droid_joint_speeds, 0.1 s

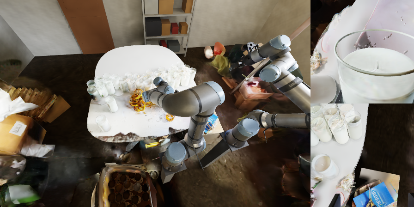R joints -72 -52 -112 -77 82 15, 371 -332 434, 50 2 -87, 1 -100 -2, 88. L joints -82 -100 -118 -68 58 182, 444 57 106, -17 -55 -82, -22 83 -51, 80. Camera -196 467 1023, 58 -19 -79, -31 -95 0

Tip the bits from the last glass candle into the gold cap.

[0.00, 0.00, 0.00, 0.00, 0.00, 0.00, 0.00, -0.02, -0.15, 0.15, -0.22, -0.15, -0.59, 0.55]
